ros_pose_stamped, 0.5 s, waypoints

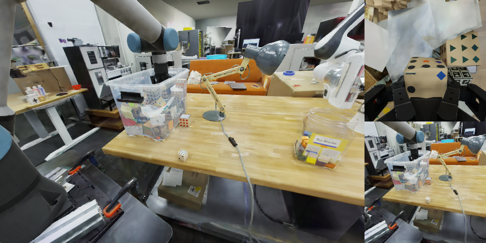R 643 121 192, -1 0 -100, 24 -97 -1, 53. Camera 69 -416 420, 71 52 -48, 56 -82 -6
pose: {position: {x: 0.6434, y: 0.1209, z: 0.1917}, orientation: {x: -0.993, y: -0.119, z: 0.003, w: 0.002}}
gripper: {position: 0.0529}

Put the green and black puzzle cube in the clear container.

pose: {position: {x: 0.6439, y: 0.1193, z: 0.2163}, orientation: {x: -0.993, y: -0.119, z: 0.003, w: 0.003}}
gripper: {position: 0.0724}
